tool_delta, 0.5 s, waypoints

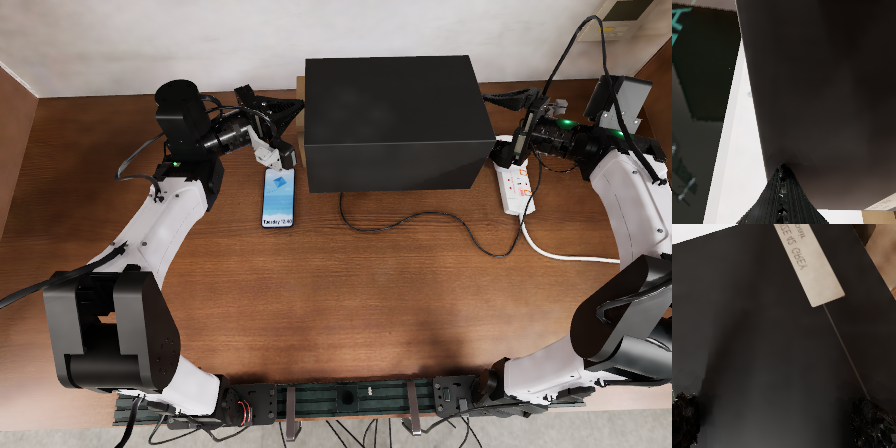R 252 536 401, -78 32 53, 0 86 -51, 71. L -72 499 405, 86 8 50, 0 99 -16, 0. Camera 793, -1 93 36, 100 1 0

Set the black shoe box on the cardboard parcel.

R483459538505480499499 L483484545514526526500
